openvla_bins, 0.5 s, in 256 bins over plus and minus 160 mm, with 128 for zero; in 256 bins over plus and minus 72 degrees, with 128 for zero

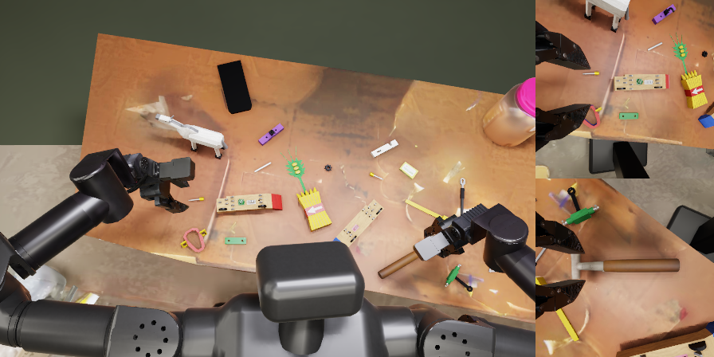R 478 187 1264, 1 32 95, -47 -83 29, 41. L -226 48 1182, 33 29 90, 4 95 -32, 54. Camera 1315, 1 -32 -95

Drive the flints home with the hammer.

126 133 140 128 128 128 107 128 128 128 128 128 128 135
